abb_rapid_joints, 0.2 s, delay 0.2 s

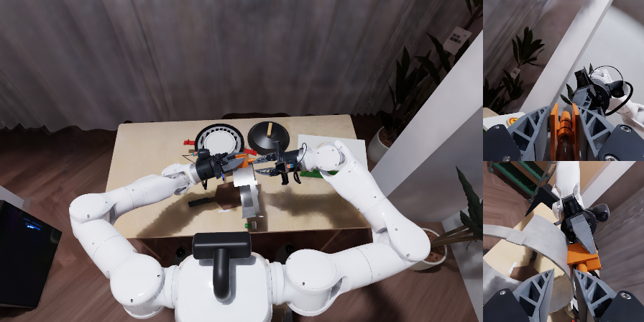R joints -28 -16 29 -107 37 -14 58, 402 -108 312, 11 87 -49, 78 23 58, 22. L joints 15 -43 17 -94 -114 -19 -48, 430 -50 319, 17 -95 28, -87 -1 50, 25. Camera -100 -43 1224, 50 -1 -87, -3 -100 -1
T_ROB_R: MoveAbsJ [-28.1,-16.5,28.9,-107.3,36.6,-14.2,58.1], vmax, fine, tool0;
T_ROB_R: g_MoveTo 22.2;
T_ROB_L: MoveAbsJ [14.6,-43.2,16.6,-93.7,-113.6,-19.3,-47.5], vmax, fine, tool0;
T_ROB_L: g_MoveTo 24.9;

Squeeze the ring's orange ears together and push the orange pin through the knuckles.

T_ROB_R: MoveAbsJ [-28.9,-15.1,28.9,-107.3,38.2,-16.4,58.8], vmax, fine, tool0;
T_ROB_R: g_MoveTo 21.8;
T_ROB_L: MoveAbsJ [14.6,-43.5,16.3,-92.0,-116.2,-16.6,-47.9], vmax, fine, tool0;
T_ROB_L: g_MoveTo 0.0;
